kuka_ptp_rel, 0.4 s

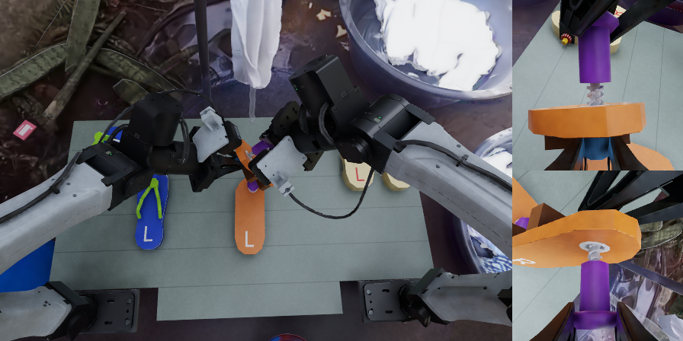R joints 39 92 77 -42 -15 -99, 290 -44 331, 24 53 -82, 54 63 56, 27. L joints -36 89 53 -8 35 17, 267 22 292, 13 -81 -57, -94 -28 18, 17. Camera 55 3 883, 31 -3 -95, -3 -100 2

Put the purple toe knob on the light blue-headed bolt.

R: PTP_REL {A1 0.44, A2 0.24, A3 -0.16, A4 0.50, A5 0.23, A6 0.39}
R: GRIP(0.0)
L: GRIP(0.0)
